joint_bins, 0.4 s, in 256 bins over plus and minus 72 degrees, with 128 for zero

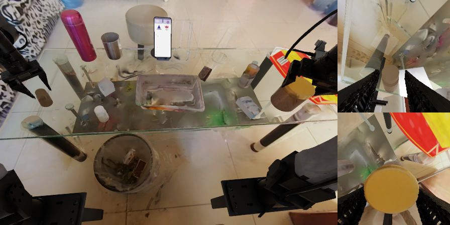R joints -35 98 70 -51 -1 -6, 287 -479 89, 17 -9 -98, -50 -87 0, 87. L joints 18 134 106 -75 5 -19, 375 392 20, -19 -14 -97, 60 -80 0, 54. Camera -23 -9 458, 54 -8 -84, -8 -100 4

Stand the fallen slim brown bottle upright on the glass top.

128 129 128 127 128 128 207 128 128 128 128 127 128 50
